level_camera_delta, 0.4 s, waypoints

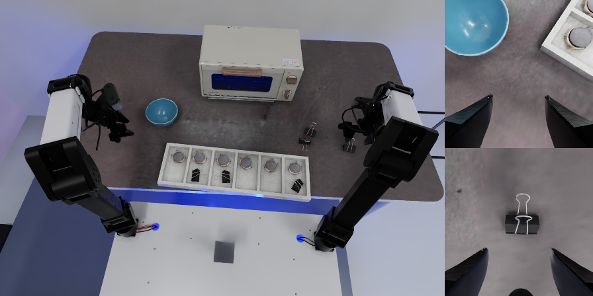R 475 788 473, 1 100 0, 99 -1 -16, 58. L -292 718 478, 42 88 21, 44 1 -90, 49. Camera 857, 1 87 49, 100 -2 0

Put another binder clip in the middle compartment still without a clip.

R504545508500503501501 L500500500500500500501
